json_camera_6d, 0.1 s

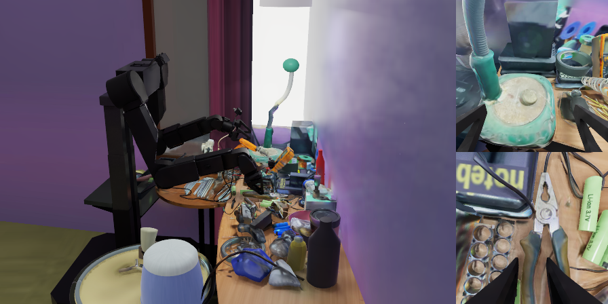R 136 160 1844, 46 84 30, -1 34 -94, 31. L 99 -85 2164, 93 36 4, -10 36 -93, 99. Camera 810, 0 -94 -34
{"right": {"position": [0.136, 0.160, 1.844], "rotation": [0.888, -0.431, -0.161, -0.006, 0.339, -0.941], "gripper": 0.031}, "left": {"position": [0.099, -0.085, 2.164], "rotation": [0.353, -0.858, -0.374, -0.099, 0.363, -0.927], "gripper": 0.099}}

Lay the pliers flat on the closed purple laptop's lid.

{"right": {"position": [0.135, 0.166, 1.849], "rotation": [0.892, -0.424, -0.158, -0.004, 0.342, -0.940], "gripper": 0.032}, "left": {"position": [0.098, -0.082, 2.163], "rotation": [0.353, -0.858, -0.374, -0.099, 0.363, -0.926], "gripper": 0.099}}
